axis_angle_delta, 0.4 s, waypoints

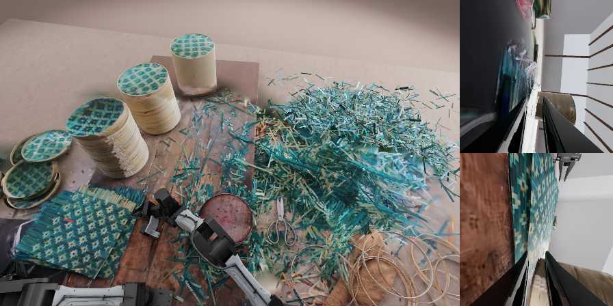R 294 352 105, -15 94 -31, -5 30 95, 26. L 52 728 128, 87 46 -16, 14 10 99, 25. Camera -28 -87 1111, 56 6 -82, 11 -99 0

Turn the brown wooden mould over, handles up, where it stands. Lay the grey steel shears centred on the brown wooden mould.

right position: 2.8 -6.4 0.9; rotation: -0.54 0.74 -0.39 24.5
left position: 2.8 -6.5 2.6; rotation: -0.48 -0.16 -0.86 3.7; gripper: 2.6
